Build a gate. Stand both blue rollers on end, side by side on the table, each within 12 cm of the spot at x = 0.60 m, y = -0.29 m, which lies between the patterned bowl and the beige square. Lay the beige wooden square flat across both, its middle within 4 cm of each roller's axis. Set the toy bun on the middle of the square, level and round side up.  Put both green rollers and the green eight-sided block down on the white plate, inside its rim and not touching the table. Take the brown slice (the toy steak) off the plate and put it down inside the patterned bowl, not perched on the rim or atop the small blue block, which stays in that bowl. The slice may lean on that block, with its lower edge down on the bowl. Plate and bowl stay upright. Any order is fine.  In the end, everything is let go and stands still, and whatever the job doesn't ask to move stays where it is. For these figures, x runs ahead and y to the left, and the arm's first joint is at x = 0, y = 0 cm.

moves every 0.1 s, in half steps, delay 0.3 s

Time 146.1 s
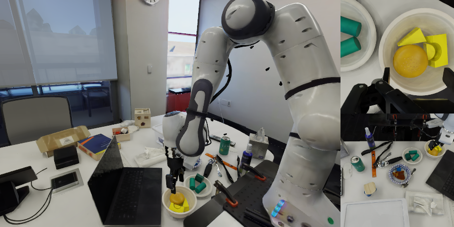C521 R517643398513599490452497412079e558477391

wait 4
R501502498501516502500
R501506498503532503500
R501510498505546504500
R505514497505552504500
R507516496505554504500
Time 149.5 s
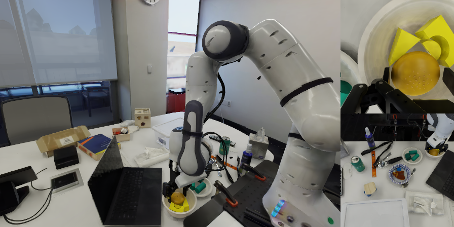C521 R517660398502599490413497450079e547491394

hold
hold
hold
R502498501500500500460
R502498501500500500460
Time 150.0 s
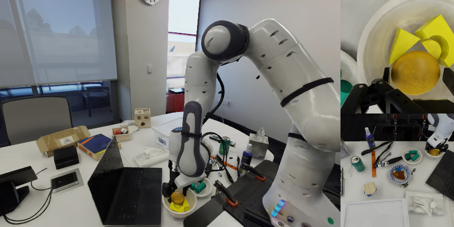C521 R517660398503600491413498451079e546491393

R502498501500500500460
R502498499500500500460
R502498499500500500460
R502498499500500500460
hold
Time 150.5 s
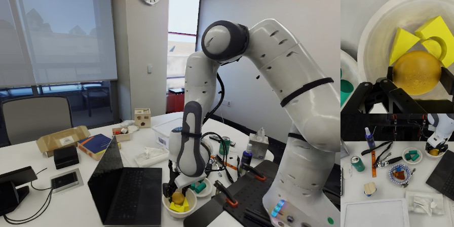C521 R517660398503600491413498451070e546491393

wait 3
R502490499
R505482497
R506456495
R507432496
R506396500
R508370502
R516364523
R526364547499498498490
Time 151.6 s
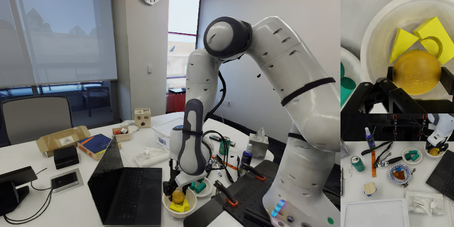C521 R517655398502600492413498451070e550486391

R536390569
R542414579501498498490
R543436581
R531460553
R528466554
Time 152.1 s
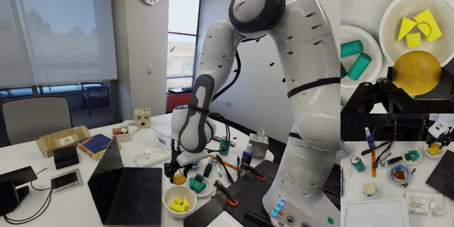C521 R519635408501600494413498451070e563472387

R527468560499496498490
R526466574
R520470560
R520474568501498498490
R522478575
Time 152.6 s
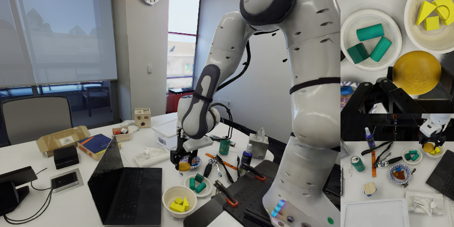C521 R525629420501600495413498451070e571468388

R527480587501496498490
R523484571
R526488576
R525490580501496496490
R528492591
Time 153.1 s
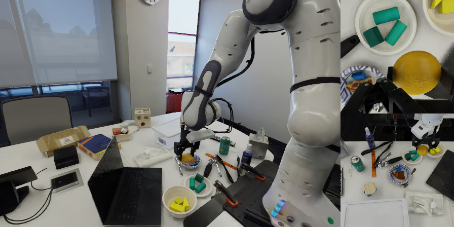C521 R529626433499600497412498452070e575467391

R522496575
R523502579
R526506584499496498490
R529508596
R523508578
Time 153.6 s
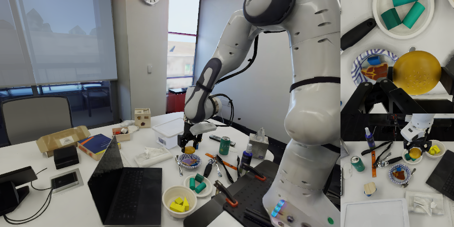C521 R533624446499600498412498452070e578468394

R525510580499496496490
R524510584
R527510595501496498490
R523510578
R526512582
